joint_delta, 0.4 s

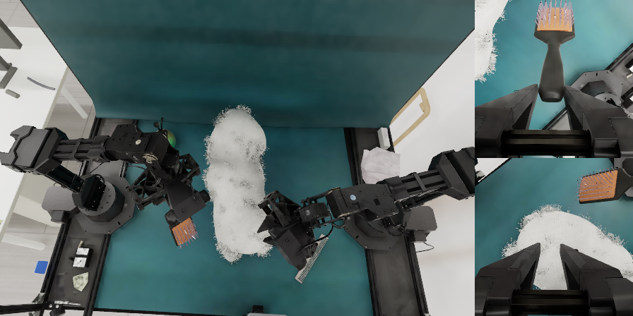R joints 18 -11 4 -1 58 -30, -132 -59 336, -18 60 -78, 69 64 34, 17. L joints -6 -6 -15 -7 113 41, -54 169 355, -11 5 -99, -65 76 11, 22. Camera -256 8 1010, 43 1 -90, 5 -100 2

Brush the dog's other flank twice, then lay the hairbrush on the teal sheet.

R464498547514424379491 L655505525507559318478
